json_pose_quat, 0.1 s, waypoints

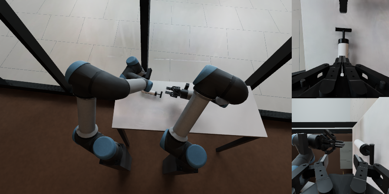R 504 -110 106, 17 99 -1, -1 -1 -100, 55. L 532 47 106, -8 -42 -91, -99 16 1, 1. Camera -130 21 1144, 47 3 -88, 9 -100 1
{"right": {"position": [0.504, -0.110, 0.106], "rotation": [0.700, -0.709, 0.062, -0.057], "gripper": 0.055}, "left": {"position": [0.532, 0.047, 0.106], "rotation": [0.169, 0.633, -0.743, 0.136], "gripper": 0.001}}

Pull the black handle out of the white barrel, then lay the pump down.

{"right": {"position": [0.505, -0.109, 0.106], "rotation": [0.702, -0.708, 0.058, -0.055]}, "left": {"position": [0.532, 0.047, 0.108], "rotation": [0.166, 0.631, -0.744, 0.140], "gripper": 0.004}}
